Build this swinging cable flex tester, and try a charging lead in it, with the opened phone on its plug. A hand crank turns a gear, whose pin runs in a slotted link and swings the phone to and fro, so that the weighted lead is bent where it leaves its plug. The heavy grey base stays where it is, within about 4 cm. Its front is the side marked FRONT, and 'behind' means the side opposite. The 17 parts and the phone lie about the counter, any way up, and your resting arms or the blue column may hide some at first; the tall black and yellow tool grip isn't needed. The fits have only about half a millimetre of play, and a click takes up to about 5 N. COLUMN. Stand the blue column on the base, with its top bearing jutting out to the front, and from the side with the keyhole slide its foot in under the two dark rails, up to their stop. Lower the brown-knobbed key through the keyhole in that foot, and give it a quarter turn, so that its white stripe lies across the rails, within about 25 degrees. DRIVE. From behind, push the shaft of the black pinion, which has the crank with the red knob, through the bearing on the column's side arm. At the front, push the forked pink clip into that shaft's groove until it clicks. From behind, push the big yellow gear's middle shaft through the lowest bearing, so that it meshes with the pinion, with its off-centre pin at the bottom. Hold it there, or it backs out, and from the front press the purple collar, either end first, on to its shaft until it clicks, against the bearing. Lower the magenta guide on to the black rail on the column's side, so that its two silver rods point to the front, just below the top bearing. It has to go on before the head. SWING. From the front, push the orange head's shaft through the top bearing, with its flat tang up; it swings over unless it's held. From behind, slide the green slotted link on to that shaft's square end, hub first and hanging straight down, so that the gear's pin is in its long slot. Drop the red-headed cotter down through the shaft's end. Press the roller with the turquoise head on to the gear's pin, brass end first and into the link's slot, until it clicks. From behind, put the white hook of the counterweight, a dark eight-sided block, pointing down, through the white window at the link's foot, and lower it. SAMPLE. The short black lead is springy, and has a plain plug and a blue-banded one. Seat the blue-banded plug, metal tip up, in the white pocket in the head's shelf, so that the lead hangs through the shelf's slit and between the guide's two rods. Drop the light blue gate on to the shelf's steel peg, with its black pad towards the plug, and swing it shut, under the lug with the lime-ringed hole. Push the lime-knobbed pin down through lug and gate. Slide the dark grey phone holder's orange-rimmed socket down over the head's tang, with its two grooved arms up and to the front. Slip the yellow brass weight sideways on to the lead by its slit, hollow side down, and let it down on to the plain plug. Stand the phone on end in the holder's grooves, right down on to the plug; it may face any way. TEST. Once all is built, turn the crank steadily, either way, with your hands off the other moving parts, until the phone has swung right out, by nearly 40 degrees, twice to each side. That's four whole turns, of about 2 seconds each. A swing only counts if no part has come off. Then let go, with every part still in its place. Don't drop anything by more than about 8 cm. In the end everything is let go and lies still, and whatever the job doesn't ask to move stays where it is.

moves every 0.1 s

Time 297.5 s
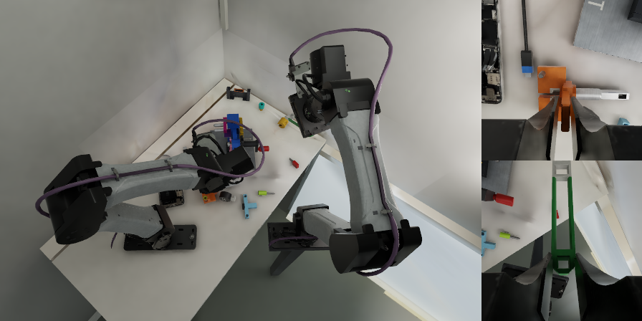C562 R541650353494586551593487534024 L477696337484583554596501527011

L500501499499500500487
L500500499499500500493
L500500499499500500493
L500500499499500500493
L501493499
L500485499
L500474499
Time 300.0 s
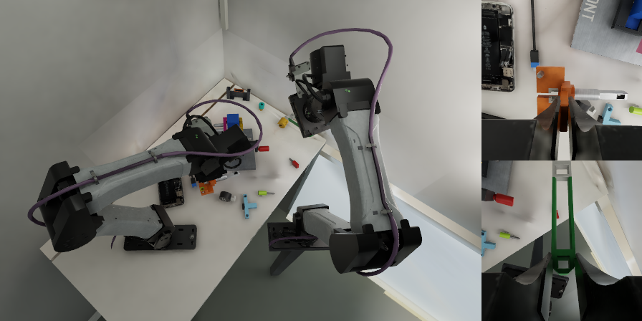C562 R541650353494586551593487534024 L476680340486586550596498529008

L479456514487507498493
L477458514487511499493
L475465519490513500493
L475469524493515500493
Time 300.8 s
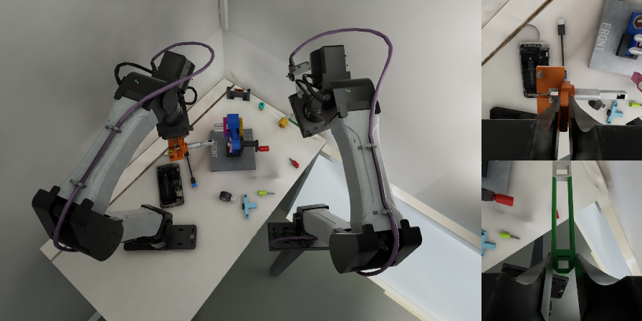C562 R541650353494586551593487534024 L459659355492590543598499520008

L508495546512513500493
L511497546513511500493
L511497541512509499493
L514498536511507499493
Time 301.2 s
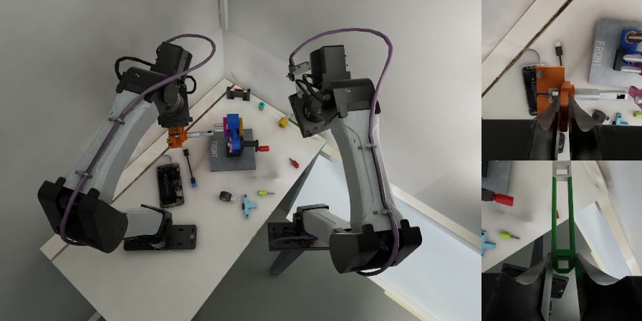C562 R541650353494586551593487534024 L459658363494587550599500511008

L517499531509505499493
L518500527508504499493
L517500525508503499493
L517499524508503500493
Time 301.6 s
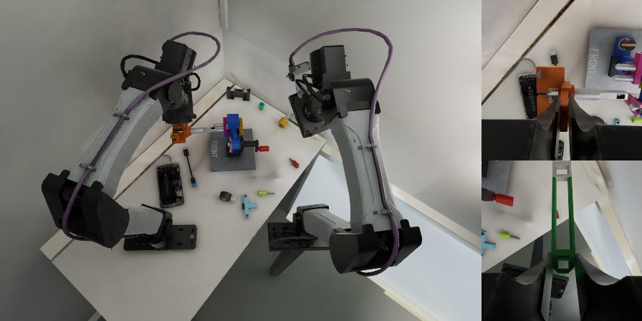C562 R541650353494586551593487534024 L461659366496585552600500508008

L516498523508503500493
L513499522507502500493
L513498520507501500493
L513497519507501500493
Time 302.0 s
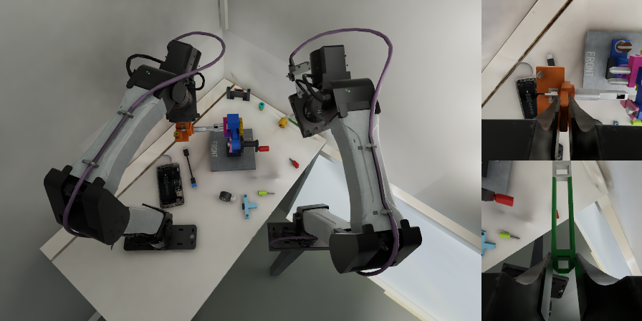C562 R541650353494586551593487534024 L463660368496585553600501506008

L512496518507500499493
L510496518507500499493
L508496518507499499493
L508496518507499499493
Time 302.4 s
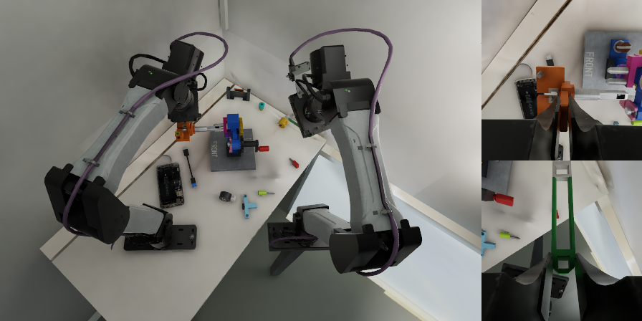C562 R541650353494586551593487534024 L464660368496585553600501505008

L509496517506499499493
L509496517506500498493
L508497516506500498493
L505497512505499498493
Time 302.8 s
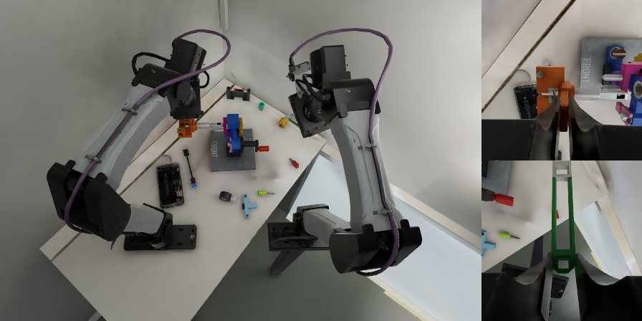C562 R541650353494586551593487534024 L465659371496583556600501505008

L503498507503499499493
L502500503
hold
hold
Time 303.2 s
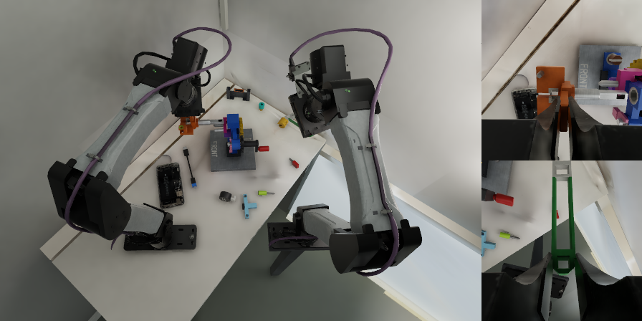C562 R541650353494586551593487534024 L466659373496581558600500506008

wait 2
L503500499
L506500499500501501493
L506500499
L503500499
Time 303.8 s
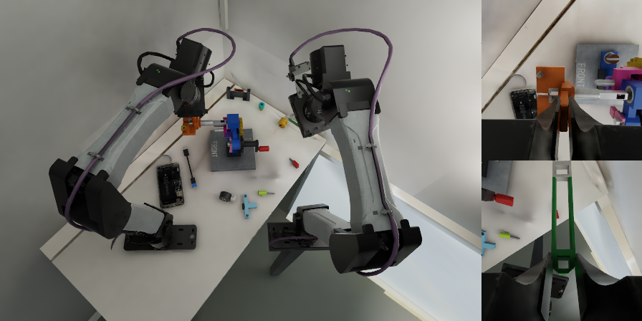C562 R541650353494586551593487534024 L468659372497582558600501505008

hold
hold
hold
hold
L501498501
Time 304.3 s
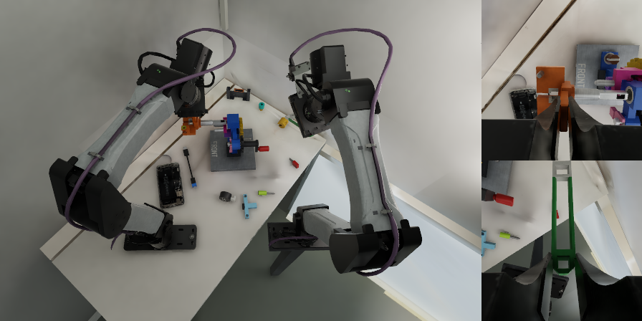C562 R541650353494586551593487534024 L468659372496581558600501505008

L501498501
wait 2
L500502498
L500502498
L500502499
L499501499
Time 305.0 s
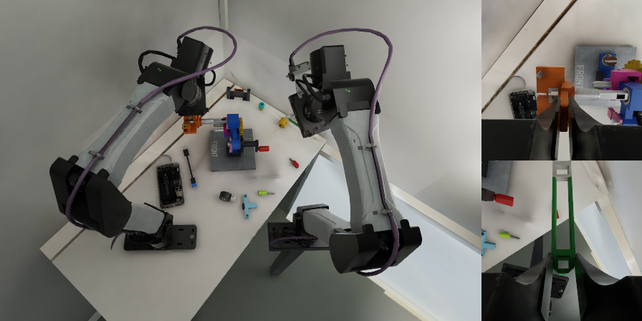C562 R541650353494586551593487534024 L468658373497581559600501505008

L499501499
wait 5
L499501498
L499501498
hold
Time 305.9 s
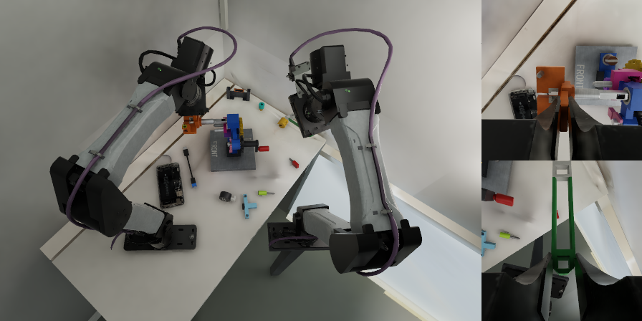C562 R541650353494586551593487534024 L468658373496581558600501505008

L500501499
L501500499
L503500499
L505501499
L507500500
L507500500
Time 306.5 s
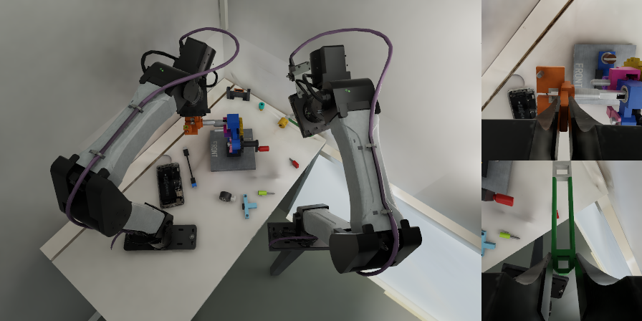C562 R541650353494586551593487534024 L469659373497581558600501505008

L506500501501500499493
L505500501
L503500501
L503500501
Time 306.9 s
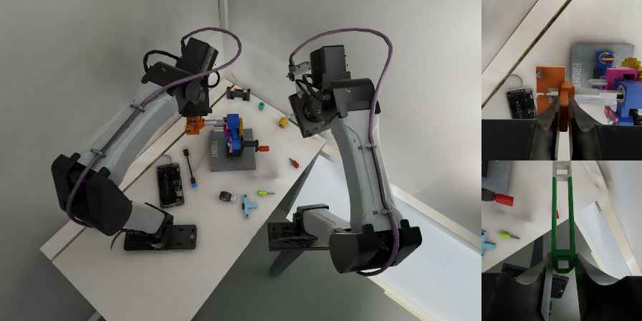C562 R541650353494586551593487534024 L470659372497581558600501505008

L503500501
L503500501
L502500501
L502500501
L502500501
L502500501
L502500501
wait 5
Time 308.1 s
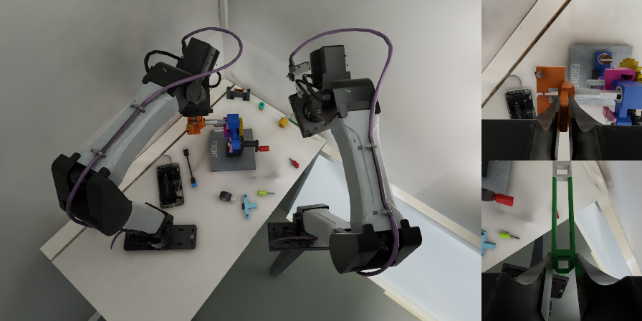C562 R541650353494586551593487534024 L471658373497581559600500505008

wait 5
L501501500
L503501499
L506501499
L509501499
L511501500
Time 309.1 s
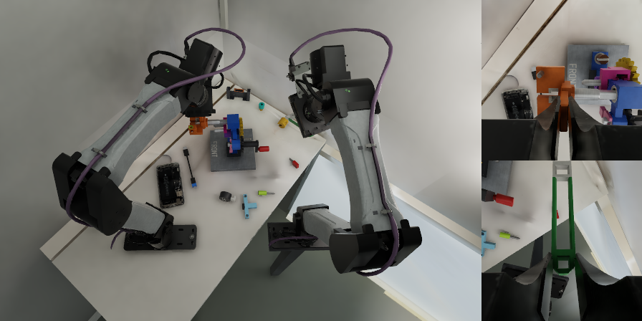C562 R541650353494586551593487534024 L473659372498581559600500504008

L511501501
L510499501
L506498500
L506498499
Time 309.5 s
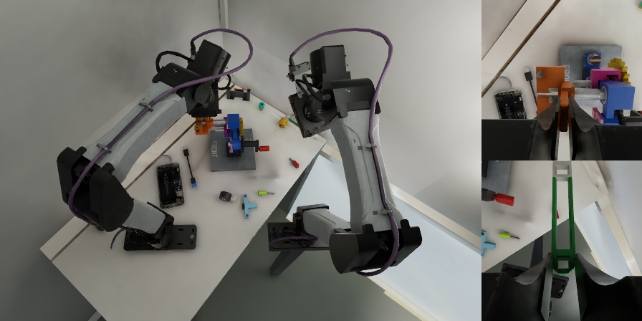C562 R541650353494586551593487534024 L476659373498580559600499504008

L506498499
L505498500
L504498500
L504498499498499502493
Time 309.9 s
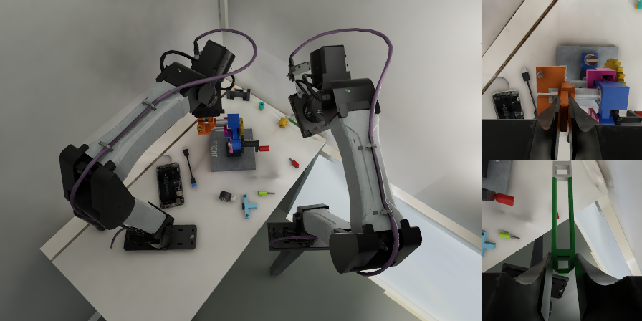C562 R541650353494586551593487534024 L478659373498580560600500504008

L505498499
L505499499
L504499499
L504499499
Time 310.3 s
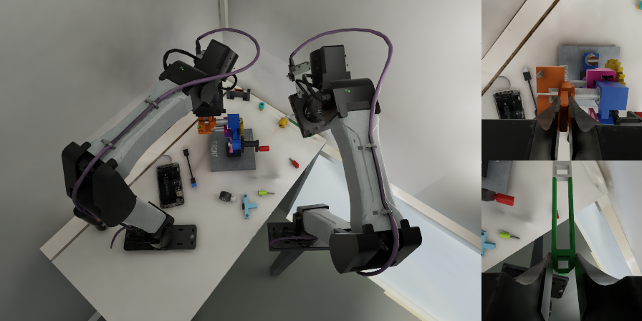C562 R541650353494586551593487534024 L479659373496580560600501505008

L504499499
L504500499
L504499499
L503500499
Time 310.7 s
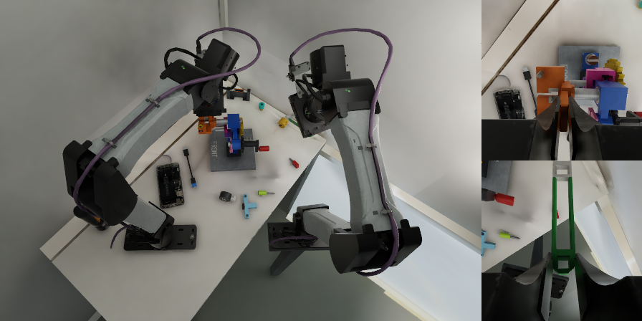C562 R541650353494586551593487534024 L479659373496581559600502505008

L503500499
L502500499
L502500500
hold
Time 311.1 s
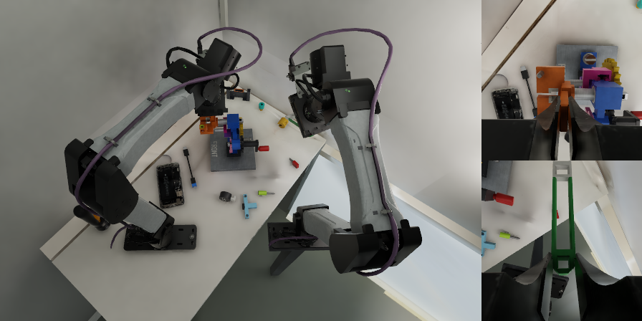C562 R541650353494586551593487534024 L480659373496581558600501506008

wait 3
L499500500
L500500500
L502500500499500500493
L504500500
L506499500
L508499500
